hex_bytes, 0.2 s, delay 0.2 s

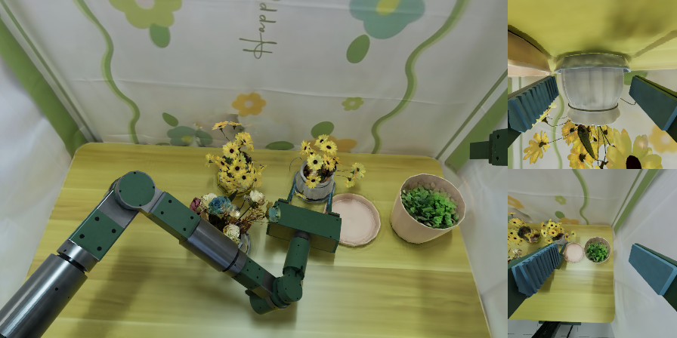R 364 415 301, 1 83 56, 100 0 -2, 86. L 142 781 434, 27 35 90, -96 -1 29, 86. Camera 818, 0 84 55, 100 0 0

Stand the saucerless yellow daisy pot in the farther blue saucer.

80080080080080080000780B7FD7898037F7805000
